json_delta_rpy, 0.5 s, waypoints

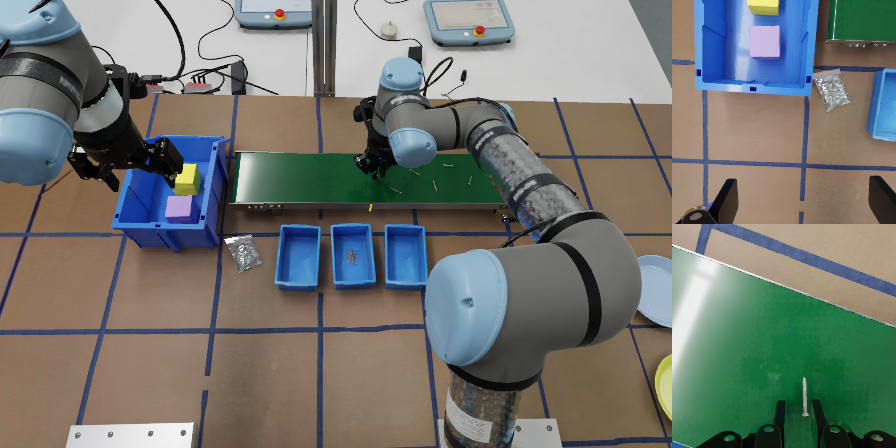R 675 -148 28, 0 0 -100, 35 -94 0, 20. L 461 277 306, 1 -1 -100, 6 -100 1, 88. Camera 77 -17 915, 46 -3 -89, -1 -100 2

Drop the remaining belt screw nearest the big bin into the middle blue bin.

{"right": {"position": {"x": 7.0, "y": -3.4, "z": -5.3}, "rotation": {"roll": 0.0, "pitch": 0.5, "yaw": 0.9}}}
